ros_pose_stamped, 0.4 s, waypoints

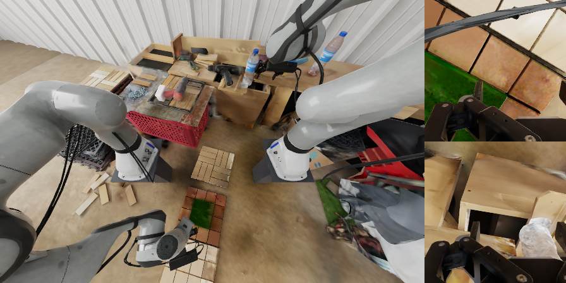R 399 -307 553, 26 -1 -97, 11 99 2, 88. L -402 158 100, -5 -1 -100, -29 96 1, 88. Camera -261 1 987, 48 0 -88, 0 -100 0
right_pose: {position: {x: 0.3992, y: -0.3074, z: 0.5533}, orientation: {x: 0.055, y: 0.990, z: 0.004, w: 0.132}}
right_gripper: {position: 0.0876}
left_pose: {position: {x: -0.4022, y: 0.1576, z: 0.1002}, orientation: {x: 0.144, y: -0.989, z: 0.000, w: 0.027}}
left_gripper: {position: 0.0876}

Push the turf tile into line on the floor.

right_pose: {position: {x: 0.3847, y: -0.2266, z: 0.4174}, orientation: {x: 0.085, y: 0.992, z: 0.003, w: 0.089}}
left_pose: {position: {x: -0.3488, y: 0.1887, z: 0.1061}, orientation: {x: 0.339, y: -0.941, z: 0.006, w: 0.023}}
